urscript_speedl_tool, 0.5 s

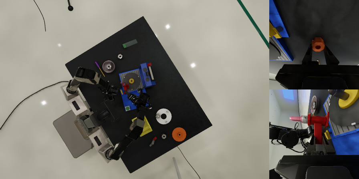R -78 1348 59, -69 36 63, 38 92 -12, 22. L -230 1435 80, 0 100 0, -95 0 -30, 38. Camera 1459, 0 100 6, 100 0 0

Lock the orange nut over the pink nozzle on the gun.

speedl(in_tool([0.000, 0.000, 0.000, 0.00, 0.00, 0.00]), a=5) # right
rq_move(255) # right
speedl(in_tool([-0.001, 0.000, -0.044, 0.00, 0.02, 0.00]), a=5) # left
rq_move(255) # left
